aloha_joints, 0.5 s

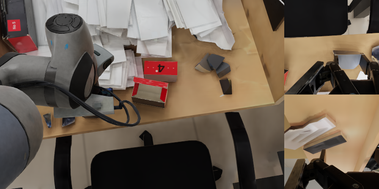R joints -2 -64 -8 -159 -5 127 -6, 353 -506 403, 51 -1 -86, -1 100 -2, 87. L joints 63 -27 -114 -142 -45 131 -12, 252 140 33, -24 7 -97, 4 100 6, 42. Camera 6 -11 861, 32 0 -95, -13 -99 -5
[1.094, -0.477, -1.986, -2.483, -0.791, 2.283, -0.214, 0.48, -0.028, -1.110, -0.143, -2.770, -0.084, 2.208, -0.113, 0.99]

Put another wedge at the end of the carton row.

[1.092, -0.493, -1.996, -2.508, -0.825, 2.293, -0.158, 0.02, -0.028, -1.110, -0.143, -2.770, -0.084, 2.208, -0.113, 1.00]
